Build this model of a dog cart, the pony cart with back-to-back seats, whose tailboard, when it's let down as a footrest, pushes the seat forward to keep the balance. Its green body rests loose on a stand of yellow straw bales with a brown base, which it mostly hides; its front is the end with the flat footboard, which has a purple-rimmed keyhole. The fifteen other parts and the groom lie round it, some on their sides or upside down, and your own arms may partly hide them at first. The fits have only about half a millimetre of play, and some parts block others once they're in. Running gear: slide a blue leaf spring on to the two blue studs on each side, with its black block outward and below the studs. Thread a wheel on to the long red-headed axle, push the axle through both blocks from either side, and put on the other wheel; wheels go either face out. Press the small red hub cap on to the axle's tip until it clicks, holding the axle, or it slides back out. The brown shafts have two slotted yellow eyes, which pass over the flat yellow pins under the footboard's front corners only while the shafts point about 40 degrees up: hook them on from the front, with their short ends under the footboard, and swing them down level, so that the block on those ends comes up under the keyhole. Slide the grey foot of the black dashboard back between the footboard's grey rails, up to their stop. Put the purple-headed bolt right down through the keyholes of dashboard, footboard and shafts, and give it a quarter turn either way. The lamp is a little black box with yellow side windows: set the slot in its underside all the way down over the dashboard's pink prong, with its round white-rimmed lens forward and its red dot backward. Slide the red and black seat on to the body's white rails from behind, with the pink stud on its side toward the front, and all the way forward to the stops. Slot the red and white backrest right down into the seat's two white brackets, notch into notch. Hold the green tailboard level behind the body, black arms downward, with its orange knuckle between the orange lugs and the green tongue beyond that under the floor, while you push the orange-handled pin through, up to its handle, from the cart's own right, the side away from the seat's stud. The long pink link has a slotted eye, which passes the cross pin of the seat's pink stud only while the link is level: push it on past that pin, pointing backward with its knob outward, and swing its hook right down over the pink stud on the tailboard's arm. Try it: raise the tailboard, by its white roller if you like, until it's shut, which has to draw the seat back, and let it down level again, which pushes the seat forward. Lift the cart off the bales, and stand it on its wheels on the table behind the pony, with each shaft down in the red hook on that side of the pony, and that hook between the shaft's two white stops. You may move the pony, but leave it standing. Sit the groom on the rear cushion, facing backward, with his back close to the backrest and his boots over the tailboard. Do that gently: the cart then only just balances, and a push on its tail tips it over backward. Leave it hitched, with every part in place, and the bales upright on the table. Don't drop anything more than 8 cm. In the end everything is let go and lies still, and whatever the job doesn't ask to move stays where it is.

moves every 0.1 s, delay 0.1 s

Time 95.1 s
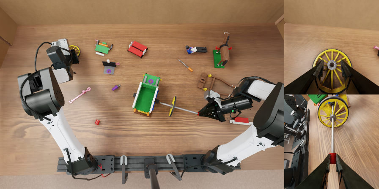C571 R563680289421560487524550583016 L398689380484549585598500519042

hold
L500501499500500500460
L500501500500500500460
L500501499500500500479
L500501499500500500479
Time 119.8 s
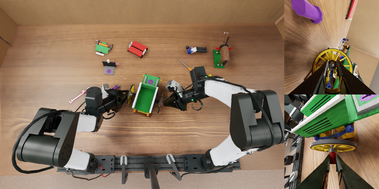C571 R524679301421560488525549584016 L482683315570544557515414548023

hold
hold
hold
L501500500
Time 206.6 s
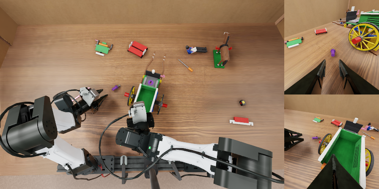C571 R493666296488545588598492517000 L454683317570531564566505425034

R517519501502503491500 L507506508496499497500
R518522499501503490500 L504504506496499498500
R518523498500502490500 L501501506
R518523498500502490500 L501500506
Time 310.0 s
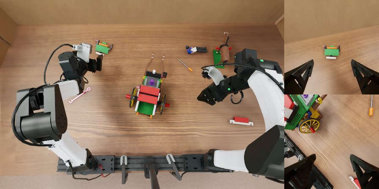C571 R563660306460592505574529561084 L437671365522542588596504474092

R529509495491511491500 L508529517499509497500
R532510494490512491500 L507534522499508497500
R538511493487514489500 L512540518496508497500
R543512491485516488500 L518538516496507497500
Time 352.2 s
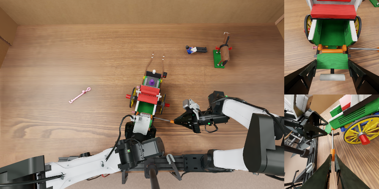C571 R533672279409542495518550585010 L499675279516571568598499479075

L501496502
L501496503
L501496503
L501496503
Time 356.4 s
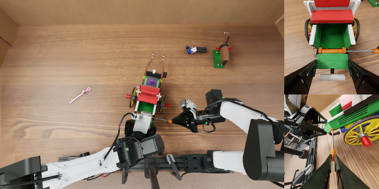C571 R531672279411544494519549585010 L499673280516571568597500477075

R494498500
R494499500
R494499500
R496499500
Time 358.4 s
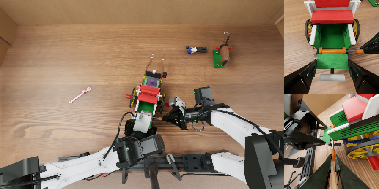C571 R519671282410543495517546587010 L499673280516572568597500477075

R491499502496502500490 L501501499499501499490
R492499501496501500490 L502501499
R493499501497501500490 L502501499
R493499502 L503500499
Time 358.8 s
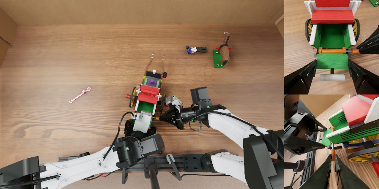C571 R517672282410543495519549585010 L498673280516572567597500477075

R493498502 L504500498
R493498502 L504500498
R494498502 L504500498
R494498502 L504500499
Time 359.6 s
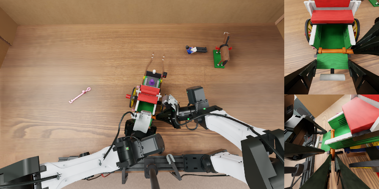C571 R513671283410544495519549585010 L499673281516572567597500477075

R497499501 L503500498
R498498501 L503500498
R498498501 L503499499
R498498501 L503499499
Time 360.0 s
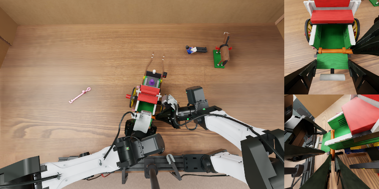C571 R513672283410544495520550584010 L499673280516572567597500477075

R498498501 L503499499
R498498501 L503499499
R498498501 L503499499
R498498501 L503499499
R499499500 L501499499
R500500500500500500490 L500499500500500500490
R500500500500500500521 L500499500500500500518
R500500500500500500521 L500499500500500500518
R500500500500500500515 L499500500500500500515
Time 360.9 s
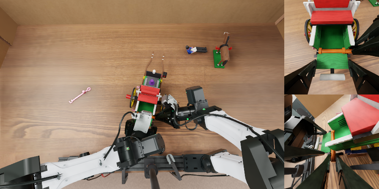C571 R513671283410543495519550584022 L500672280518572568597498477084

L489508500499499504500
R502501501 L487510500499499504500
R502501501 L488510499499499504500
L488510499499499504500
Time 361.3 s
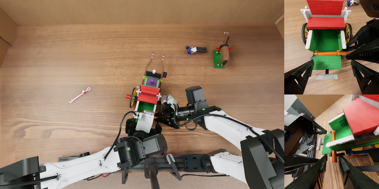C571 R512671283410543495519550585030 L502671281520571568597496476091

L490508499500499503500
R504500501 L493505500
R505498502 L496502501
R508495504 L497498500
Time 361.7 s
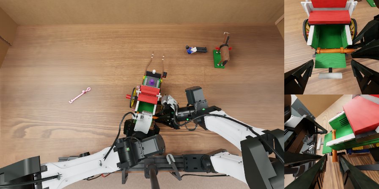C571 R513672282410544494519552583030 L500673280517572567597499476091

R509491507504501501500 L498496499
R511485511506500502500 L498493497
R512481513508500502500 L499491496
R508482514510499502500 L502490497
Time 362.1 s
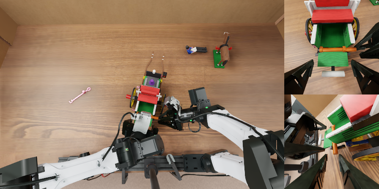C571 R517672281411545493522557579030 L498673279516573567597501477092

R504486512511499502500 L505487496
R501489510509499502500 L506486495
R500491508506499502500 L508483496501500496500
R500491508505499502500 L510483499502500495500
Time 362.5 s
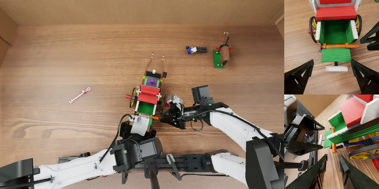C571 R518670282411545494521553582030 L496672277514574566597503477092

R500491508505500502500 L512481499502500495500
R500493507504500501500 L512481497502500495500
R500496504 L512480497502500495500
R500497503 L512480498502500495500
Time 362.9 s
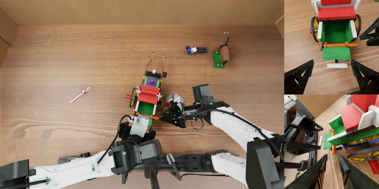C571 R518668283410544495520551584030 L495671276513574566597503477092

L512482499503499495500
L512484500503500495500
L511486501502500495500
L511487502502500495500
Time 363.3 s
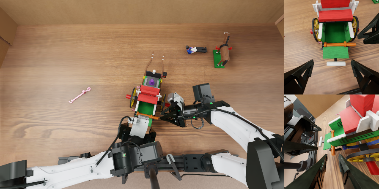C571 R518668284410544495520550584030 L495669275514574566597503477092

L511487502502500496500
L511488502502500496500
L509490501502500497500
L505495500
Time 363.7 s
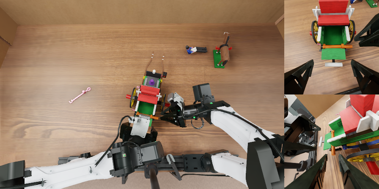C571 R518668284410544495520550584030 L497667276516573567597500477092

L503497500
hold
hold
hold
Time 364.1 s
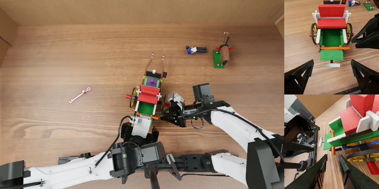C571 R518668284410544495520550584030 L498665276517572568597499477092

hold
hold
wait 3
L498491494
L496482487
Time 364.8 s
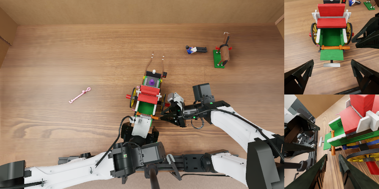C571 R518668284410544495520550584030 L498666275516572567597501477092

L486475491499493497500
L477472499499485493500
L470483512499480491460
L468495520499477491460
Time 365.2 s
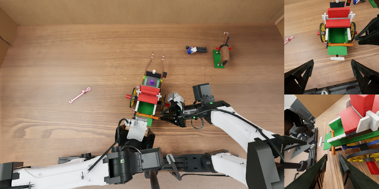C571 R518668284410544495520550584030 L492659272509574567598503483081

L473501519499481494463
L470508519498483497480
L466513521497482498491
L467515517496485500500
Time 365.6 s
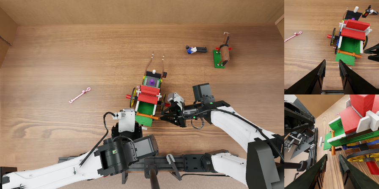C571 R518668284410544495520550584030 L484658279500573568600496505033

L468519517495485500500
L466520518494484500500
L469520515494487501500
L469521514494487501500
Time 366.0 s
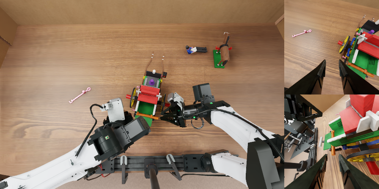C571 R518668284410544495520550584030 L474659287488575565596493526033

L467523516493486501500
L471522512493488502500
L470522512492488502500
L468521515492486500500
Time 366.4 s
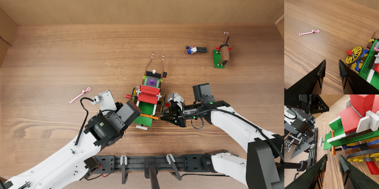C571 R518668284410544495520550584030 L465662294477577560590493543033

L473517513493488500500
L474514514494488499500
L473511519496486498500
L479507518497488497500
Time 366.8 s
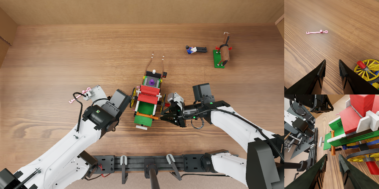C571 R518668284410544495520550584030 L455667299467580550581497559033

L478506519497487497500
L474506521497485496500
L478506518498487497500
L477508518498486497500
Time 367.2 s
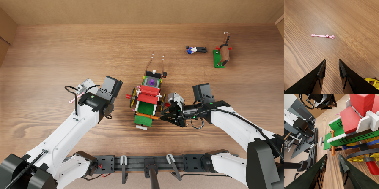C571 R518668284410544495520550584030 L446669305459582541569498572033

L474509521498484496500
L475509519498485496500
L476514517499487496500
L479517515500490496500
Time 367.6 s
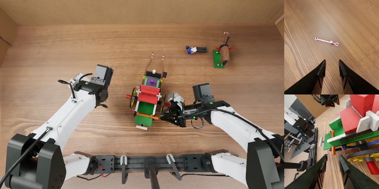C571 R518668284410544495520550584030 L439671310454583532558501582033

L479519513499491497500
L483518510498493497500
L488512508499495497500
L492511506500497498500
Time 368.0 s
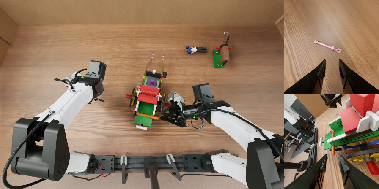C571 R518668284410544495520550584030 L432676315452584525548501588033

L493511505
L494513503
L493513500
L494514498
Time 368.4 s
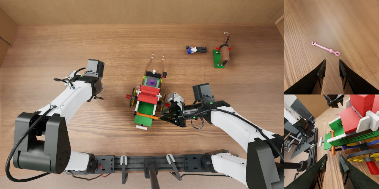C571 R518668284410544495520550584030 L430678317452584526546498589033

L494516497497500498500
L493517495497500498500
L494516494496500499500
L496514492496501499500
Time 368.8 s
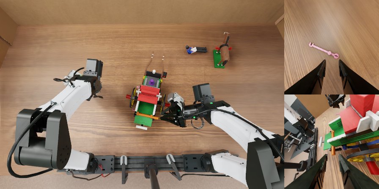C571 R518668284410544495520550584030 L429680319452583527545497589033

L497513491496501499500
L497511491496501499500
L497511490496501499500
L497511490496501499500
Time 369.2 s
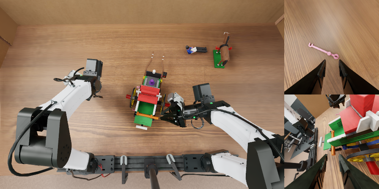C571 R518668284410544495520550584030 L428680319452584527545497589033

L498510491497501499500
L499507494
L500504497
L500502499
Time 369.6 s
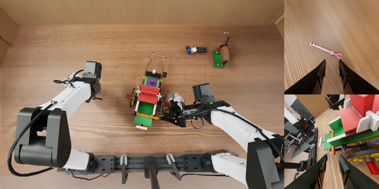C571 R518668284410544495520550584030 L428683317453585525546499589033

L500501499
hold
hold
hold
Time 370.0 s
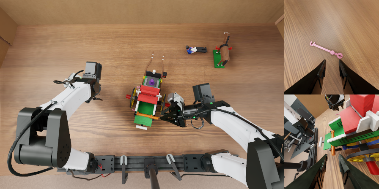C571 R518668284410544495520550584030 L428683317453585525546499589033

hold
L498503501500506500500
L496507501500513501500
L495509499499519502500
L495507499498523502500
L496503501498524502500
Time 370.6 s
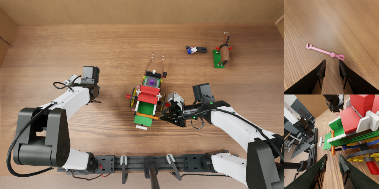C571 R518668284410544495520550584030 L426687317455584530553498585033

L497502503499523502500
L499501504499519502500
L501500504499514501500
L501499505500510501500
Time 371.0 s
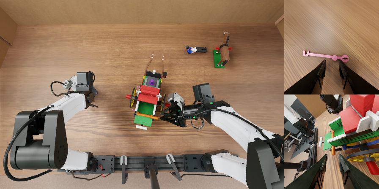C571 R518668284410544495520550584030 L424691317461584537570501571033

L500501506501508500500
L499503504501506500500
L499505503500505500500
L501505501499504500500
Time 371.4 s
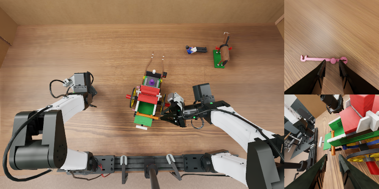C571 R518668284410544495520550584030 L423691319463583542575500566033

L502504500498503500500
L502502500
L502501501
L502501501
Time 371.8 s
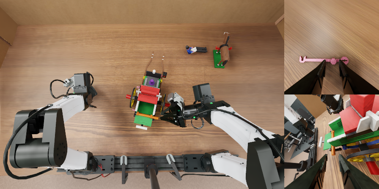C571 R518668284410544495520550584030 L423692319464584541576501565033

hold
hold
hold
hold
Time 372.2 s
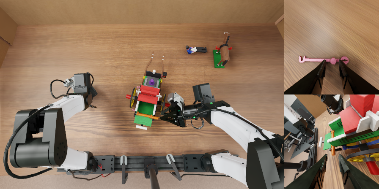C571 R518668284410544495520550584030 L423693319465584541577501564033

hold
L500499501
L500499501
L500499501
hold
L500499501
L500499501
hold
hold
L500499501
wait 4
L500498501
hold
L500499501501500500467
L500498502501500500467
L500498502501500500489
L500498502501500500490
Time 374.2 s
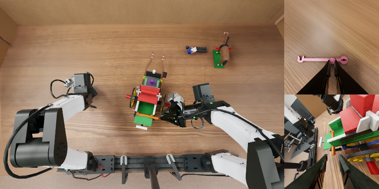C571 R518668284410544495520550584030 L423693319465584541577501564012

L500498502501500500490
L500498502
L500499502
L500499502
L500499501
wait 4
L500489500
L501478499
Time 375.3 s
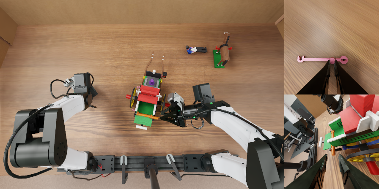C571 R518668284410544495520550584030 L423693319465584541577501564012

L506464500499499496490
L511454504500498493490
L511461507502497493490
L518469506500495489490
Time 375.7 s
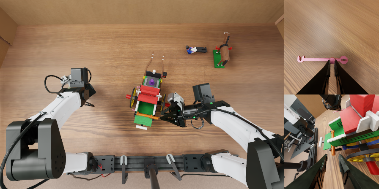C571 R518668284410544495520550584030 L424684317467587536577502564012

L525477500494493485490
L530480500493491481490
L532483503494490479490
R509494501 L533491500491490478490
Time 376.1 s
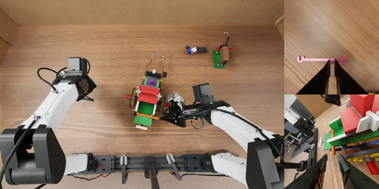C571 R518668284410544495520550584030 L430676317476593528574499567012

R518487503 L535496497489490477490
R518475507503505498500 L536496497489490477490
R512466510507509497500 L536494497489490477490
R498467504503513494531 L535493497488490477490
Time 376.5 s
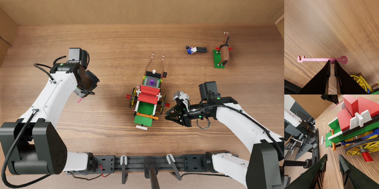C571 R523663284411545498525553581030 L440671316497599516565490575012

R487473501496518492531 L535493496487490477490
R479484497488522491515 L534492496487490476490
R477496492481526490500 L534491495487490476490
R479508492477530489500 L534490495487490476490
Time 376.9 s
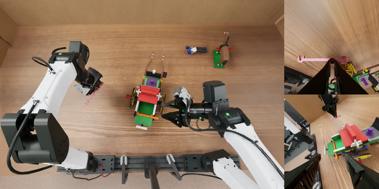C571 R518649285414549514537542583061 L449668315517599503556488582012

R480512496477533488500 L535489495486490476490
R482514501480535488500 L534488496486489476490
R483510506485536488500 L534487496486489476490
R482503511490536489500 L535486496485489476490
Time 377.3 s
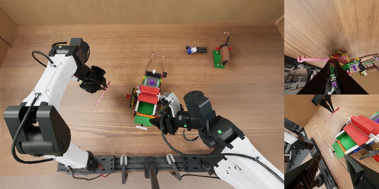C571 R508650280424561521558550564061 L459664313538592494547487588012

R481498514492536489500 L535484496485490476490
R482501514493536489500 L536484496485490476490
R482502513494536489500 L536483496485490476490
R482503512496535490500 L536484495484490476490
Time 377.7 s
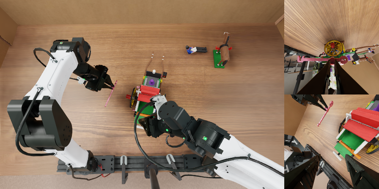C571 R499650279440573532578547541061 L468659312557581487536489593012

R481502512497534491500 L538486495483490476490
R482503511498532492500 L540496494484491477490
R483502510499528493500 L539505493485492480490
R486502508500524495500 L534513490485493483490
